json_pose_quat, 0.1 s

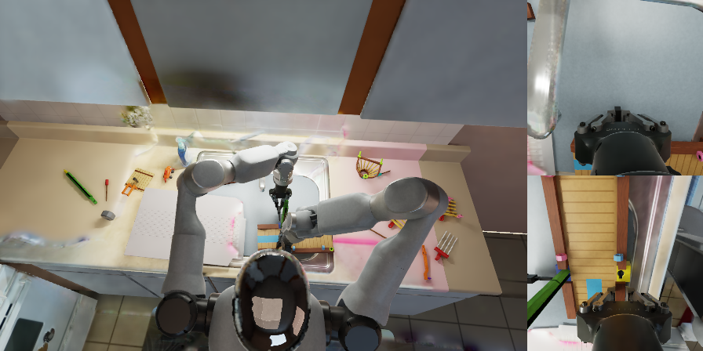R 289 -30 42, -3 25 -97, -100 -9 1, 19. L 476 -27 31, -22 1 -97, 11 -99 -4, 12. Camera -95 11 1228, 52 3 -85, 6 -100 1
{"right": {"position": [0.289, -0.030, 0.042], "rotation": [0.083, -0.732, 0.669, 0.096], "gripper": 0.019}, "left": {"position": [0.476, -0.027, 0.031], "rotation": [0.012, -0.992, -0.056, 0.112], "gripper": 0.012}}

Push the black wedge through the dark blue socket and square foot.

{"right": {"position": [0.288, -0.031, 0.042], "rotation": [0.084, -0.733, 0.668, 0.096], "gripper": 0.000}, "left": {"position": [0.478, -0.034, 0.026], "rotation": [0.004, -0.992, -0.051, 0.113], "gripper": 0.000}}
